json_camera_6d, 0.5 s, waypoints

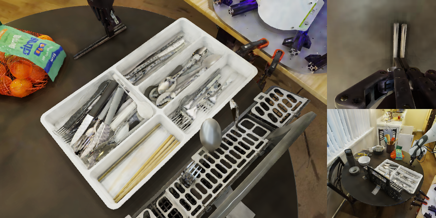R -168 -241 704, -1 45 89, 67 67 -33, 4. Camera 536, 0 -46 -89
{"arm": {"position": [-0.168, -0.241, 0.704], "rotation": [0.746, -0.590, 0.309, 0.666, 0.669, -0.329], "gripper": 0.004}}

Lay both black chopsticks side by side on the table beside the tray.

{"arm": {"position": [-0.155, -0.263, 0.661], "rotation": [0.746, -0.592, 0.305, 0.666, 0.664, -0.339], "gripper": 0.004}}
